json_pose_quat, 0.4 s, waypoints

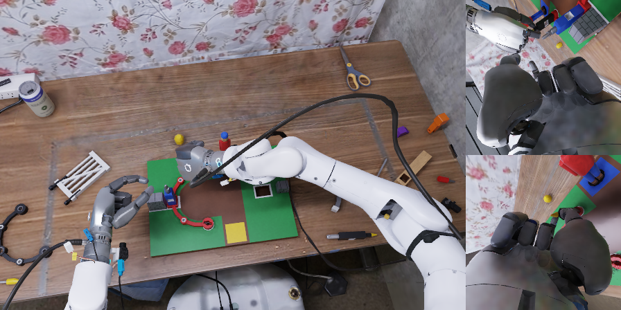R 569 52 119, 70 -19 -69, -27 -96 -1, 7, tips -62 -156 221, -60 -171 223, -24 -140 128, -9 -151 127, 10 -155 115. L 476 180 220, 34 -91 -23, 79 41 -45, 23, tips -65 156 207, -65 188 207, -31 151 116, -11 156 108, 6 158 101. Camera 112 38 1037, 45 -8 -89, -17 -98 0
{"right": {"position": [0.569, 0.052, 0.119], "rotation": [0.048, 0.910, -0.126, 0.392], "gripper": 0.007, "thumb": [-0.062, -0.156, 0.221], "index": [-0.060, -0.171, 0.223], "middle": [-0.024, -0.140, 0.128], "ring": [-0.009, -0.151, 0.127], "little": [0.010, -0.155, 0.115]}, "left": {"position": [0.476, 0.180, 0.220], "rotation": [0.410, 0.282, 0.731, -0.467], "gripper": 0.023, "thumb": [-0.065, 0.156, 0.207], "index": [-0.065, 0.188, 0.207], "middle": [-0.031, 0.151, 0.116], "ring": [-0.011, 0.156, 0.108], "little": [0.006, 0.158, 0.101]}}

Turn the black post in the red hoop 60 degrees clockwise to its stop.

{"right": {"position": [0.568, 0.052, 0.116], "rotation": [0.102, 0.884, -0.255, 0.379], "gripper": 0.000}, "left": {"gripper": 0.024, "thumb": [-0.065, 0.157, 0.207], "index": [-0.064, 0.187, 0.207]}}
